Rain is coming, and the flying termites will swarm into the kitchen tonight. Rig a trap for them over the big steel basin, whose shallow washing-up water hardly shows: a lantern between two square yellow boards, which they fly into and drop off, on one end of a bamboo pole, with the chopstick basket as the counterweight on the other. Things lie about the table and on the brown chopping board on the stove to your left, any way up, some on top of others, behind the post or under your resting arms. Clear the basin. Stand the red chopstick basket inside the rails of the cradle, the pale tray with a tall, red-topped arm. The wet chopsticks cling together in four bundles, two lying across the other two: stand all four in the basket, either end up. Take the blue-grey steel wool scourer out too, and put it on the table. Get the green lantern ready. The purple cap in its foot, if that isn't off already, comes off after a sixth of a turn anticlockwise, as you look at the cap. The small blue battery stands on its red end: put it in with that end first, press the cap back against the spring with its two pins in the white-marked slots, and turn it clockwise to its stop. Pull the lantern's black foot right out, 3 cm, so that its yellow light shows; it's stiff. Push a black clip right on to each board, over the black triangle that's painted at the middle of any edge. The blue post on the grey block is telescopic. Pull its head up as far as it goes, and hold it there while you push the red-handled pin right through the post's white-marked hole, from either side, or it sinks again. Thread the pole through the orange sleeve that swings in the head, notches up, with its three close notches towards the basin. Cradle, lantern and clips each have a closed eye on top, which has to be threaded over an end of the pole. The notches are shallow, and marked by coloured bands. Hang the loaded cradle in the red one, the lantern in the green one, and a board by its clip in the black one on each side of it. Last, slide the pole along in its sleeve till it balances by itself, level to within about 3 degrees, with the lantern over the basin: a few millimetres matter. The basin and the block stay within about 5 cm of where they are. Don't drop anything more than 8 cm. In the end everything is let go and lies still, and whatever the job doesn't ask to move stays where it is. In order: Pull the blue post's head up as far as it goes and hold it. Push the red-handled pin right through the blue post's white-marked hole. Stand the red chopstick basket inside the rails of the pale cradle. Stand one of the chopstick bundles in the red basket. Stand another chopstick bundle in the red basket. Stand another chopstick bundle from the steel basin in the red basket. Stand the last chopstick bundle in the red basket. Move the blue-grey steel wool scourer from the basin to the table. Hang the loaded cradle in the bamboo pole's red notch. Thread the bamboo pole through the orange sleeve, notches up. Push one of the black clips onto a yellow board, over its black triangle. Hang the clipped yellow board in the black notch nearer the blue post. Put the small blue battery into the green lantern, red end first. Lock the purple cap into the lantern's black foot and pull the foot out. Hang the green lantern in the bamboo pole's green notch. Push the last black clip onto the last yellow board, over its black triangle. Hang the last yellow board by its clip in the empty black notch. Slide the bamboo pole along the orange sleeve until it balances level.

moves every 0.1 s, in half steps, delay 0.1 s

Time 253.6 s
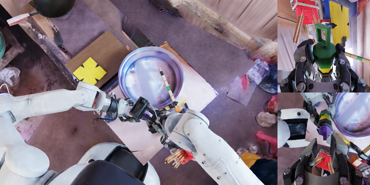C577 R512709274458587525557504582031e584642195 L505735282586547479532483593044e374695276

R529464470501506513507 L492492507522504494490
R531462473501508518500e528530440 L492494507522504494490
R539458468501510525500e530540428 L493490511530508492490
R532470479500508521500 L493494508520506495490
R534468492499510519500 L496494509520504495490e492502491
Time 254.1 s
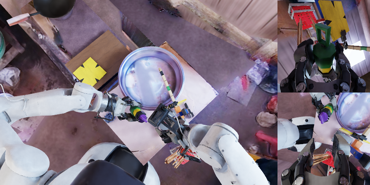C577 R520698267446579529561513578040e591647180 L503733284588546485535460585044e371692276

R543458498498512524500 L495492512530506492490e489500488
R541464507499512519500 L497492506521504493490
R538466515504510516500 L494494506519504496490
R543458519506510519500 L494492510525506495490
R545462523505512518500 L496492509522504494490
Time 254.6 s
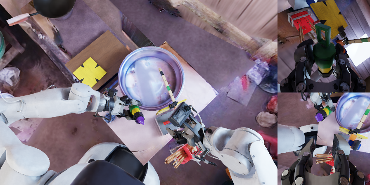C577 R529689267436569534564524573040e593650172 L502731287589544490537441572044e369691274

R544464528509512516500 L496494509522504494490
R544460532512512516500 L496494509527506494490
R545462534512512516500 L496494509523506496490
R524480518507506508500e504518500 L496494509527506494490e493502492
R507496505e503514501 L496492514533508493490e492502491
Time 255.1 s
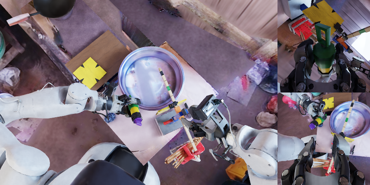C577 R540679274431556546567527569040e593653168 L501729290591541496537423552044e367689274

L497490515534508492490
L497490518536508491490
L495492519535508493490
L497496518535508493490
L499492519535510493490e499506494
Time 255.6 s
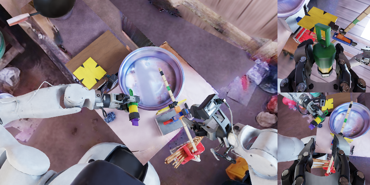C577 R540679274431556546567527569040e594654168 L501726293594535501534409524044e366688273

L499492519535510493490e499510494
L501490522536508491490
L500492521535508493490
L502492520535508493490
L505490520535508493490
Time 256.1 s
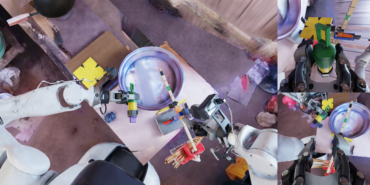C577 R540679274431556546567527569040e594654168 L501724299596528503528405486044e367689272

L506494522535508493490
L506492522535508493490e507522496
L506492522535508493490e509524495
L507490524535508493490
L508492526536508495490
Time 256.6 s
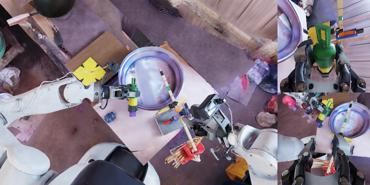C577 R540679274431556546567527569040e594654168 L502722304598522504521414453044e368692273

L510490526537510493490
L509492525535510493490
L509494525535508493490
L512492525535510493490e522530501
L515492526535510493490e526534501
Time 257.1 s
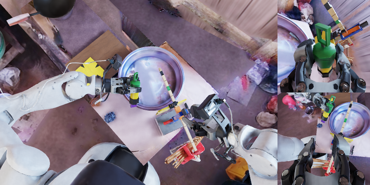C577 R540679274431556546567527569040e594654168 L504720309599516501511434425044e372696274

L515488530534510492490
L515490530534510492490
L518492531537510493490
L520494528535512493490
L524494530533514493490
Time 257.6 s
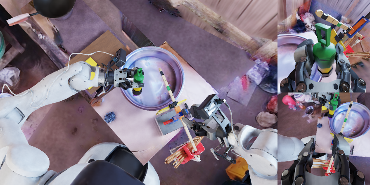C577 R540679274431556546567527569040e594654168 L508718316599511495499462407044e381703277

L527494531534516492490e556530517
L531496533534516492490e564528519
L533492537532516491490
L537492536528516493490
L537496532524516493490
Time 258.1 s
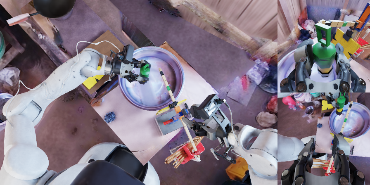C577 R540679274431556546567527569040e594654168 L515718324598509482483493402044e394706282

L533498525518514495490
L526498522511510496490e537462541
L522500515510510497490
L517508513510508501490
L513506511508506502490
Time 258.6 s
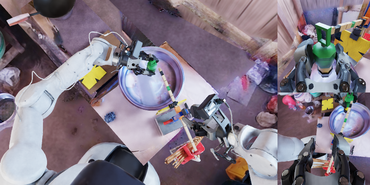C577 R540679274431556546567527569040e594654168 L521717328596507474474504404044e405702289

L513502506507506500490e521466525
L513502506506508499490e523466524
L510506510507506500490
L511506507505504501490
L508502502
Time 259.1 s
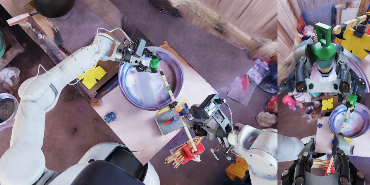C577 R540679274431556546567527569040e594654168 L524718331595508469469511406044e410695294

Le506488506
Le503490505
hold
hold
hold
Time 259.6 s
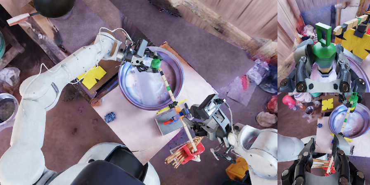C577 R540679274431556546567527569040e594654168 L525718330595509469468511406044e411694295

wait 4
L505508488504502502490
L509516476507502508490
L512514468504502507490
L510508469
L509508472497502499490
L510508473
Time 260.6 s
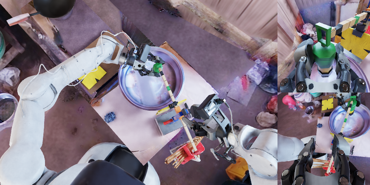C577 R540679274431556546567527569040e594654168 L527720325594512469467512406044e409695295

L512510468495502499490
L515508462494504497490
L519512452491504496490
L523510448488504495490
L523512443489504497490
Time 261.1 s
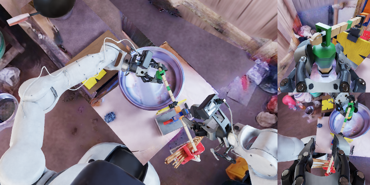C577 R540679274431556546567527569040e594654168 L530722318594508467466508406044e409697293

L522512446491504496490
L515508462495504499490
L513506467495502499490
L514504471
L512508465496502498490
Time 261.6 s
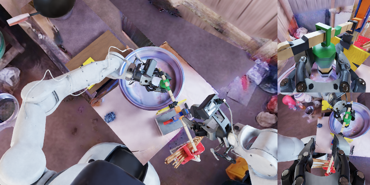C577 R540679274431556546567527569040e594654168 L534723309594504466465504406044e409700292

L510504473
L509504479
L508502482497502499490
L509504479
L508504482
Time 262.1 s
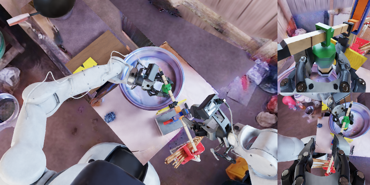C577 R540679274431556546567527569040e594654168 L536724305594503465465502406044e410702291

L504508486
L502514492
L503514494
L501508495
L501502495
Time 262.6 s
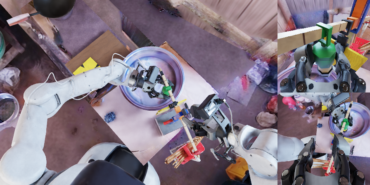C577 R540679274431556546567527569040e594654168 L537726303594502465465502406044e410703290

L501502495
L501504495
L501504495
L500502496
hold
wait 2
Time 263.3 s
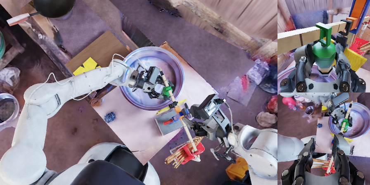C577 R540679274431556546567527569040e594654168 L537726303593502464464502407044e410703290

hold
L500502500500500500515
L500502500500500500515
L500502500500500500514
hold
hold
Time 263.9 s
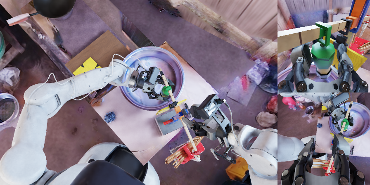C577 R540679274431556546567527569040e594654168 L537727303593502464464502407058e410703290

hold
hold
hold
hold
hold
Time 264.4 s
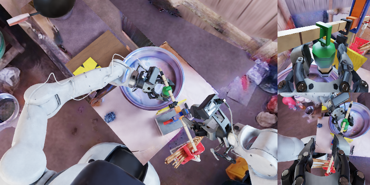C577 R540679274431556546567527569040e594654168 L537727303593502464464502407058e410703290

hold
hold
hold
hold
hold
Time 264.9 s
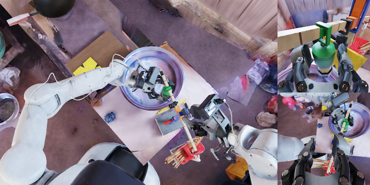C577 R540679274431556546567527569040e594654168 L537727303593502464464502407058e410703290

hold
hold
hold
hold
hold
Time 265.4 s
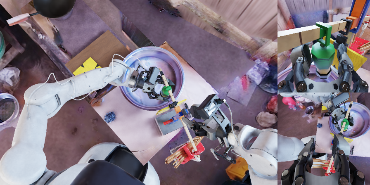C577 R540679274431556546567527569040e594654168 L537727303593502464464502407058e410703290

hold
hold
hold
hold
hold
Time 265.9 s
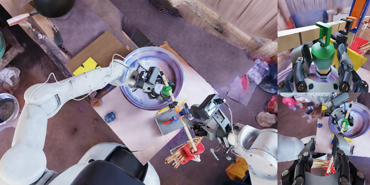C577 R540679274431556546567527569040e594654168 L537727303593502464464502407058e410703290

hold
hold
hold
hold
hold
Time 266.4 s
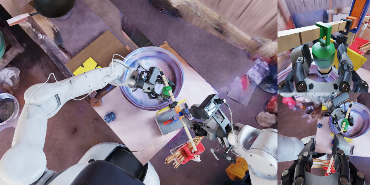C577 R540679274431556546567527569040e594654168 L537727303593502464464502407058e410703290

hold
hold
hold
hold
hold
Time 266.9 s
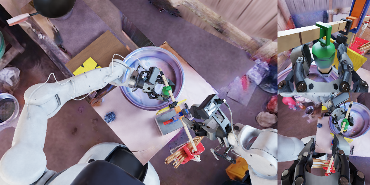C577 R540679274431556546567527569040e594654168 L537727303593502464464502407058e409703290

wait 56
L472498511
L443498521
L437502527
L435500512507500508500
L430496499510502513500
L425494497510502513500
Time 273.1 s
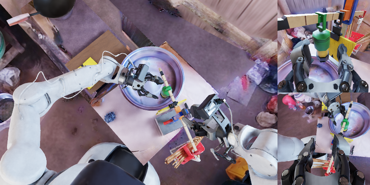C577 R540679274431556546567527569040e594654168 L522726306593508464463503407058e398698290

L426494492512504514500
L426496487514504517500
L427494484515504519500
L452492488510502510500
R517514513495500496500 L452492488510502510500
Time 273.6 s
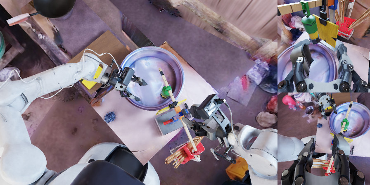C577 R540679274431556546567527569040e594654170 L505726303590524463460508409058e383688287

R532526528491500492500 L439496486513504515500
R540534537488500491500 L426494487515504519500
R524522526493500495500 L453492490510502510500
R523524524492500493500 L453492490510502510540
R529530527488500491500 L439496486513504515540
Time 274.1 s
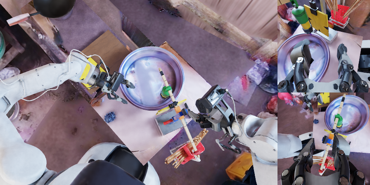C577 R546684280434563542569527567040e593653176 L493725300585537463456512411064e373680284

R535538533487500489500 L426496487515504519540
R524524521493500495500 L454494492510502510526
R523528519492500493500 L453494490510502510515
R527538524490500490500 L439494486513504515505
R530546529489500488500e488510548 L425494485515504519500
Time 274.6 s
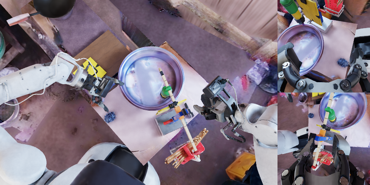C577 R553691286439571536571528565040e591652185 L478725297579551465452515414115e365670278

R522532518492500493500e493510532 L454494492511502512500
R517532518493498495500 L452494493510502513500
R523542519491498492500 L439496491513504515500
R525554520489500488500 L426494492515504519500
R517536513492500491500 L452494493510502513500
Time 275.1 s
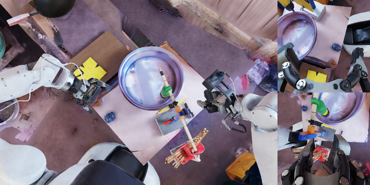C577 R560703292446579529573527563040e588654196 L461724294568566470446517417115e358658268

R515538510492500491500 L453494502510502513500
R519550512491498489500 L437498506513504518500
R520562511489498488500 L425496511516502521500e495428464
R518562511489500488500 L430498522514502524500e506426478
R517562509489500488500 L434504533510504526500
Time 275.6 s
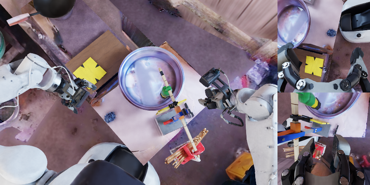C577 R564714295454586522575525562040e584656203 L446723296556579476442517421115e357646262

R516564507489498488500 L436504541509504525500
R515564503488500486500 L446506551508502523500
R514564501489502485500 L457508562506500522500
R513562502489502485500 L464512567506500522500e553452544
R507540500492502491500 L476508543503500514500e543458531
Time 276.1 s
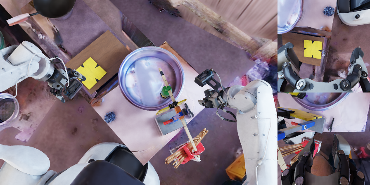C577 R568730296464592514578521559040e581660210 L434725309540590481438511422115e364634266

R505540497491504489500 L484520541503502514500
R509550495488508484500 L484532553505502520500
R507562492487508482500 L486536564505502520500e561484557
R503540494491504489500 L492524539502502512500e561466539
R500534488491506489500 L492534534503502514500
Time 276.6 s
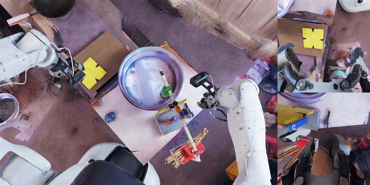C577 R570741295476597507583516554040e578662214 L430730321527595484436506424115e375629276

R503538485490512483500 L496548541505502518500
R500546479489512481500e488494511 L498558549507502521500e585490555
R498530488491506489500e490492510 L501538530505502513500e576480537
R500530488494504490500 L498542524505504513500
R503540489493508488500 L501558530506504515500
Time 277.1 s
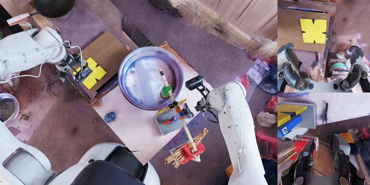C577 R571749292489599502589509545040e576662216 L430741330515598489434501425115e391627286

R499554482489510485500 L507568535505504518500e581520546
R498536488494506490500 L507544521504502511500e570508529
R498534492497502495500 L505544520505504513500
R499542494498502497500 L503558526506504515500
R499552491495504496500 L511570528506504515500
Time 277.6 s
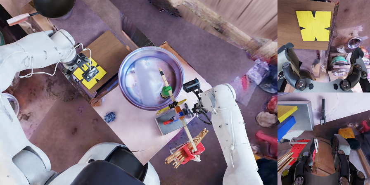C577 R571759289496600498591504540040e574665218 L431754338502600494433497426115e406632294

R499534494 L510546517503502510500
R499534498 L510546517504504511500
R500540500 L511558528508504514500
R498548497 L513566527506504515500
R498534497 L510548517503504510500
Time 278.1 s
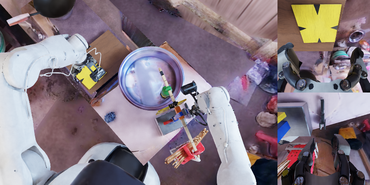C577 R570769289497600497592504539040e572670220 L433768344491600499432493427115e417642299

R499516498 L508538514504504507500
L509536516504502507500e540532505
L510534513504502507500e540532505
L504528511504502507500
L501524509501502506500
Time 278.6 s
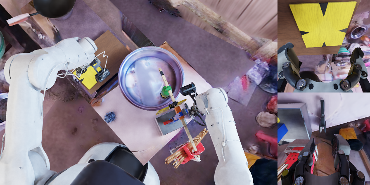C577 R570771288497600497592504539040e572672221 L434776348485599503431491428115e425650301

L504520507500502504500
L507516505502502503500
L507514505
L507514505501500502500
L507514505502500503500
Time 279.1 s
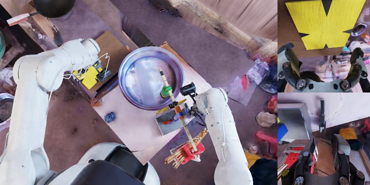C577 R570771288497600497592504539040e572672221 L434779349482598504431490428115e428654302

L505512501
L506506499
L504502500e512500498
L504502500
hold
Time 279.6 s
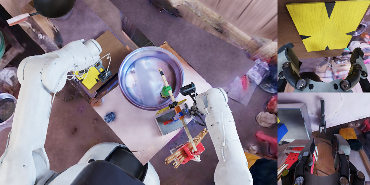C577 R570771288497600497592504539040e572672221 L435781350480598504431489428115e430657301

hold
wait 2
R499524498502498499500 L503522501
R498544497 L503538501
R495544491 L502538499501500502500
R495534496500498500500 L503526501
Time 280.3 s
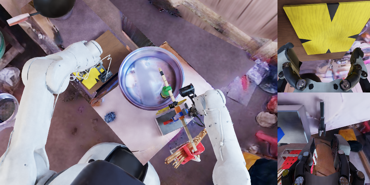C577 R570776288498600498592503540040e571675221 L434785350480598505431490428115e431660301

R496530498 L504516500
R498528497 L503512498
R498522497 L504510500
R499516498 L503508501
R499514498 L503504498
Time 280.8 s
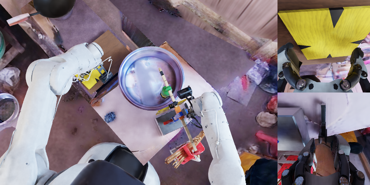C577 R569783287498600498591503541040e569679222 L435789351479598506431490428115e432664301

R500516500 L503502498
R500516500 L503500498
R499516498
R499508498500498500460
R499502498500498500460
